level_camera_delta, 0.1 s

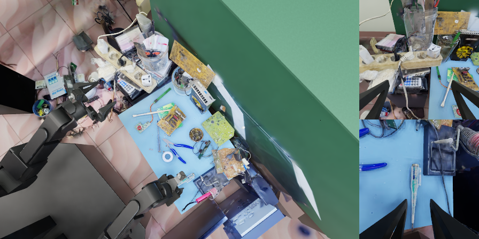R -2 880 -129, 53 84 7, 55 -28 -79, 36. L -273 735 215, 69 34 64, 69 -1 -73, 99. Camera 933, 0 99 16, 100 0 0

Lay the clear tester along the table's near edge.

R504508502500500501499
